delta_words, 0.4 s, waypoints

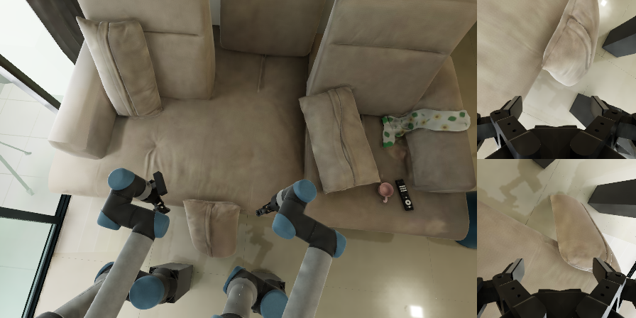R 118 1096 153, -35 93 -8, -84 -36 -42, 85. L -313 1098 188, 27 96 -10, 38 -20 -90, 85. Camera 1300, 0 95 33, 100 0 0

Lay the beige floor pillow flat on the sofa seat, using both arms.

R left 16 down 24 away 6 tipnear 12 cw 25 tipleft 3 L right 4 down 24 away 4 tipnear 1 cw 5 tipright 4
